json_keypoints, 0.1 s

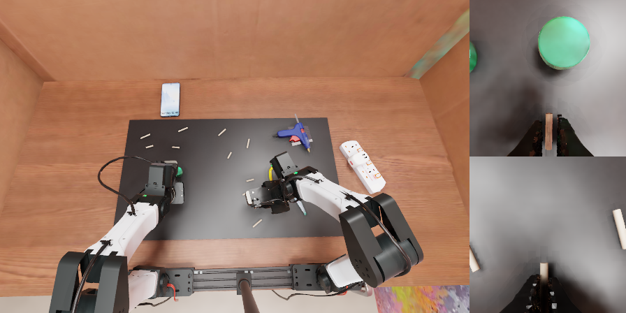R 226 -76 18, -11 43 -90, 98 20 -2, 4. L 290 224 31, 42 1 -91, -1 -100 -1, 8. Camera 80 33 853, 36 -2 -93, -3 -100 1
{"right": {"points": [239.0, -127.6, 125.4, 214.4, -78.5, 18.1, 237.9, -73.6, 17.6]}, "left": {"points": [239.2, 223.2, 139.5, 289.5, 209.6, 30.5, 289.8, 238.0, 30.8]}}

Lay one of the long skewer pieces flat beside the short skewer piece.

{"right": {"points": [240.2, -122.1, 170.4, 235.4, -68.2, 62.8, 255.0, -65.1, 65.4]}, "left": {"points": [235.7, 229.4, 180.3, 300.3, 214.5, 79.4, 300.5, 241.7, 79.2]}}
